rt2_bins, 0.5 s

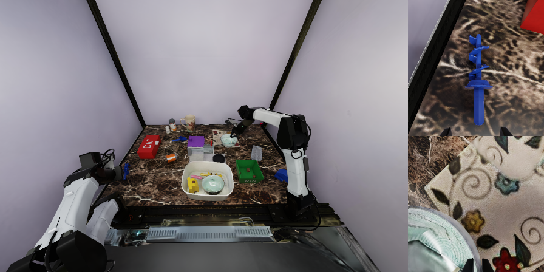R 462 -197 100, 16 44 -89, 74 -65 -19, 9. L 173 479 81, 55 20 -81, 33 -94 -1, 42. Camera -170 14 643, 76 -1 -65, -1 -100 0

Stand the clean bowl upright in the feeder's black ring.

0 84 142 118 127 130 162 255 128 128 128 128 128 128 141
